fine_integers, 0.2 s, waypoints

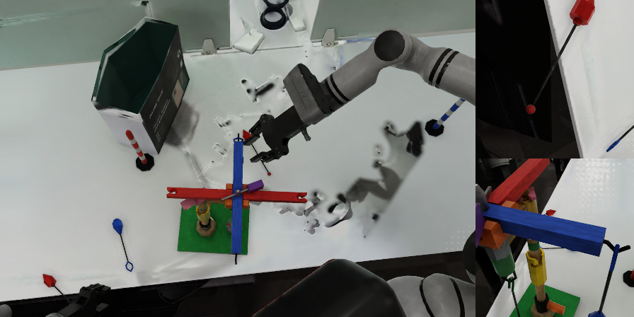R 378 -166 209, 17 71 -68, 97 -23 1, 34. L 324 249 74, 17 -47 -86, 64 -61 46, 34. Camera 124 49 1017, 30 -20 -93, -57 -82 0
37767,-16648,20933,-19619,-15608,-8559,3393,32436,24941,7379,24278,9649,-193,3399

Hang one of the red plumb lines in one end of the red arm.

37776,-16650,20934,-19611,-15604,-8574,3484,33557,27431,6937,25825,8576,664,3444
